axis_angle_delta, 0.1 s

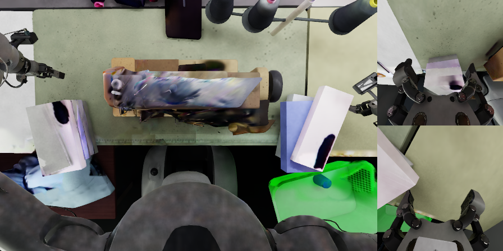R 344 -623 127, 35 1 -94, 60 -77 21, 121. L 421 519 132, -14 0 -99, 1 -100 0, 117. Camera 298 -2 938, -7 1 -100, -1 -100 -1

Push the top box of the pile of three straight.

right position: 0.7 1.6 0.0; rotation: 0.21 0.29 0.93 0.2
left position: 0.0 0.0 0.0; gripper: 11.9
